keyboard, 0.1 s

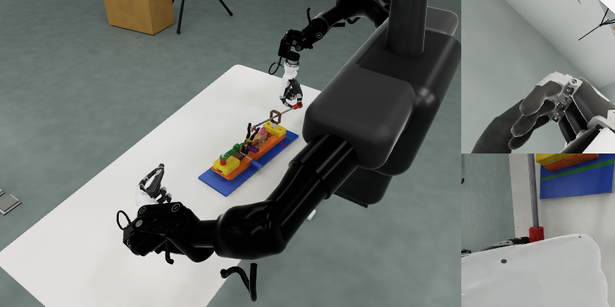R 252 765 1167, 33 71 -62, -57 68 47, 16, tips -36 126 219, -31 160 204, -40 120 158, -60 125 150, -80 130 142. L -183 633 687, 12 -33 94, -59 73 34, 27, tips 36 124 222, 32 167 207, 41 123 159, 61 128 151, 82 134 144. Camera 841, 0 65 76, 100 0 0

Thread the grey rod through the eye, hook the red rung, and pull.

R> d1 x16 L> z6
